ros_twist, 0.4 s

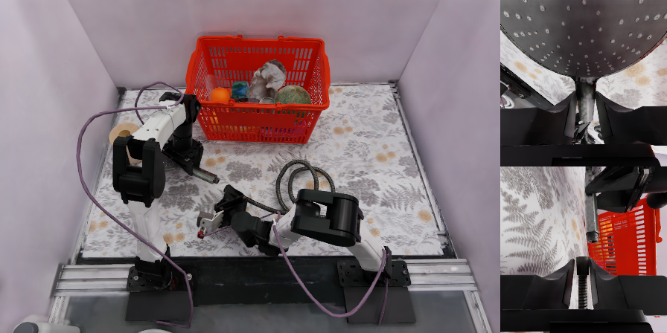R 247 116 71, 80 58 -17, 33 -19 92, 24. L 327 232 91, -15 19 -97, 85 -48 -22, 31. Camera -185 28 947, 51 1 -86, -1 -100 -3

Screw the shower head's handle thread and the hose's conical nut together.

right_twist: {linear: {x: -0.020, y: 0.012, z: 0.008}, angular: {x: -0.22, y: -0.31, z: 0.04}}
right_gripper: {position: 0.000}
left_twist: {linear: {x: 0.000, y: -0.003, z: -0.002}, angular: {x: -0.01, y: 0.00, z: -0.01}}
left_gripper: {position: 0.000}
